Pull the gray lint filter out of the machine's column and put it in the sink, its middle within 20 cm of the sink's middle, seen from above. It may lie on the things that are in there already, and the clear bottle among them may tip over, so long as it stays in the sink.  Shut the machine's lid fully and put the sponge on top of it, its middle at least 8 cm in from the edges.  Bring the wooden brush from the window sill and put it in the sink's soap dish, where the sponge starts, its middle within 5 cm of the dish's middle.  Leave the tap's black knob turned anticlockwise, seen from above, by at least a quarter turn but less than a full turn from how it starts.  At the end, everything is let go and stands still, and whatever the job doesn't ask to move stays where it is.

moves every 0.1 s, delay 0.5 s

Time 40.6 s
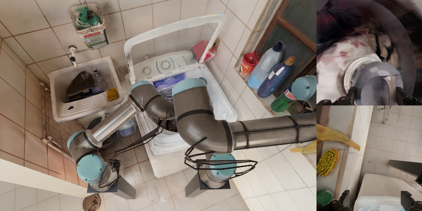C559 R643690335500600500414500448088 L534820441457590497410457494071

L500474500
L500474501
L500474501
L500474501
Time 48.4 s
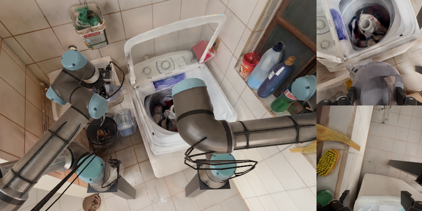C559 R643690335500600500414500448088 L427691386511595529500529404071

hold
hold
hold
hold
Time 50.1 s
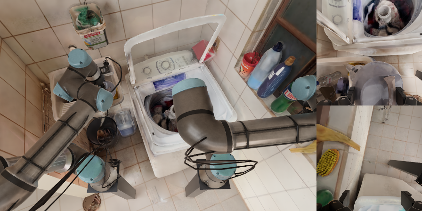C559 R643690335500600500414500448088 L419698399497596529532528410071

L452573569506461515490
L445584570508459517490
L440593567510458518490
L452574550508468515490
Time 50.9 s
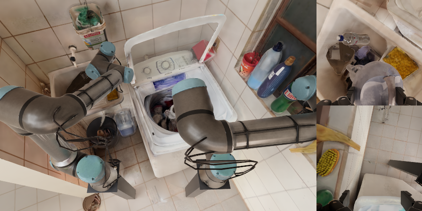C559 R643690335500600500414500448088 L398729438457589514578544455071

L460563521508480512490
L470547514506485509490
L480531509505491506490
L489517505503495504490
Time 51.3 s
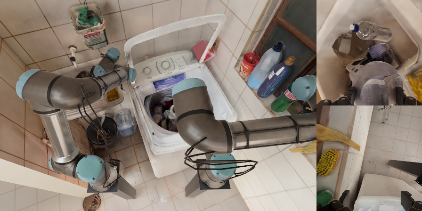C559 R643690335500600500414500448088 L385748449444582507580557480071

L494508503502497502490
L497503502
L499501501
hold
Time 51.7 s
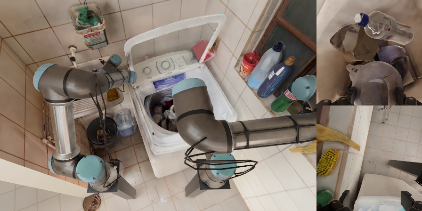C559 R643690335500600500414500448088 L375763454435576501576565498071

hold
hold
hold
L500499500500501500514
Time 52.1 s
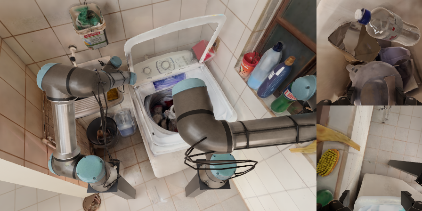C559 R643690335500600500414500448088 L373767455433575500575567502071

L500499500500501500507
L501499500500501500507
L501499500500500500507
L504494500500500500506
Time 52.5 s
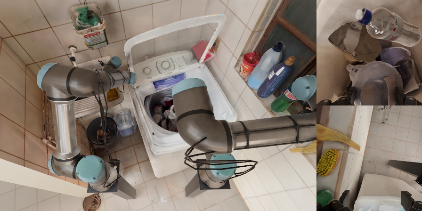C559 R643690335500600500414500448088 L373767455433574500574567502071

L507489500
L508489500
L510485500500500500492
L510483500500500500492
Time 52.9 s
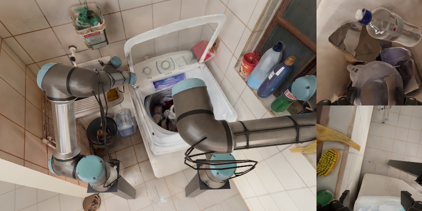C559 R643690335500600500414500448088 L373767455433574500574567502076

L511481500500500500492
L512480500
L510483500
L509482500500500500466
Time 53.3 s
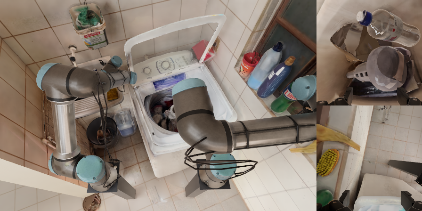C559 R643690335500600500414500448088 L374765455433574500574567502078

L508481500500499499466
L508479500500499499466
L507480501
L506485501500500500480
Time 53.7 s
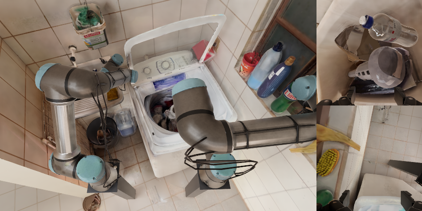C559 R643690335500600500414500448088 L377761455433574500574567501070

L504490501
L502494500
L501497500
hold
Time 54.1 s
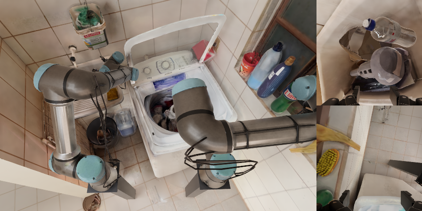C559 R643690335500600500414500448088 L379756455433574500574567501048

hold
hold
hold
L501501500500500499500
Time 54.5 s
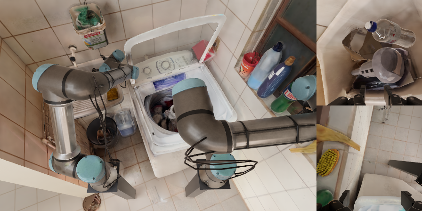C559 R643690335500600500414500448088 L380753455433574500574567501035

L503502499498501496500
L507505497496503493500
L512507494494506488500
L518509492492509483500
L525511491491512478500
L532511490490517473500
L540508491490521469500
L547504492492526466500
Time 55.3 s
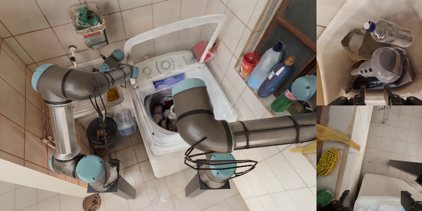C559 R643690335500600500414500448088 L381753455435576500576565500035

L554497495494530463500
L560489497497535461500
L565480499501539460500
L568470500506543460500
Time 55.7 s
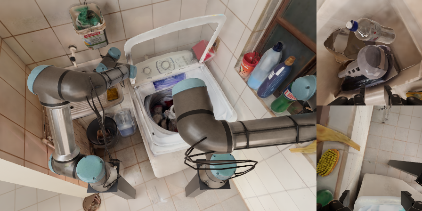C559 R643690335500600500414500448088 L386756453449586500585551488035

L570460501511545461500
L569450501516547462500
L567441499521547464500
L564433497524546466500
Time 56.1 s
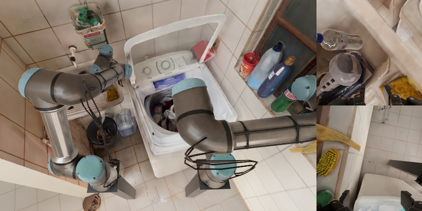C559 R643690335500600500414500448088 L399756452477597503591523465035

L559428495528545469500
L553425492530543472500
L546425489531539475500
L539428487530535478500
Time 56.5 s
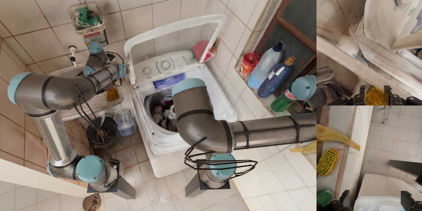C559 R643690335500600500414500448088 L416747453513598513576499435035

L532434485528531481500
L525442485525526484500
L519453487521521488500
L513466490516515491500
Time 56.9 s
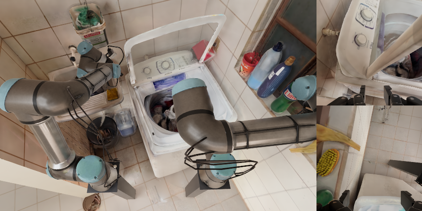C559 R643690335500600500414500448088 L431731452545587522545500411035

L508478493510509494500
L504488496506505497500
L501494497503502498500
L500498498
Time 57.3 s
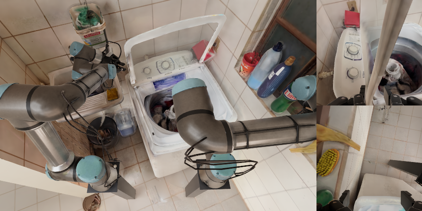C559 R643690335500600500414500448088 L439714449565572527521516404035

hold
hold
hold
hold
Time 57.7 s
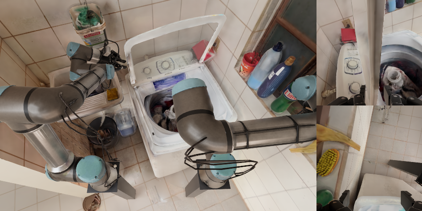C559 R643690335500600500414500448088 L442708448571565527513526404035

hold
hold
hold
L504504502
